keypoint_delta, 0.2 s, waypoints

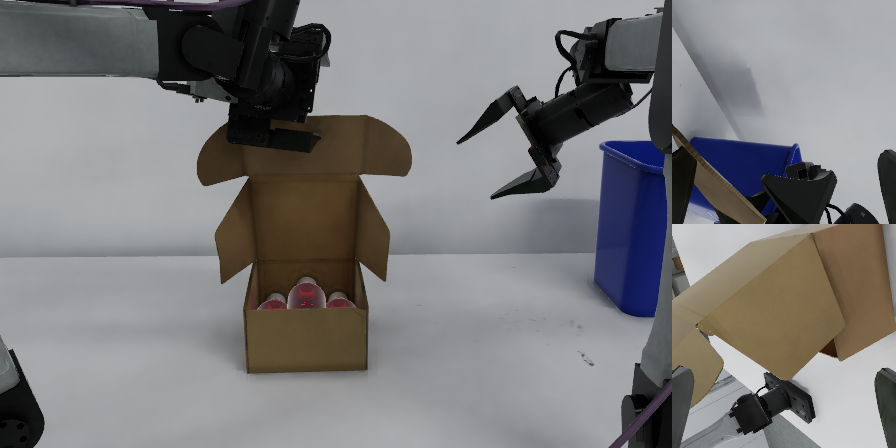R 209 202 790, -70 57 43, 53 82 -22, 87. L -28 104 740, 13 27 95, 13 -96 25, 87. Camera 464, 0 35 94, 100 0 0

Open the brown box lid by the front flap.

R473520542483440478429461464 L495478550519509497513507492
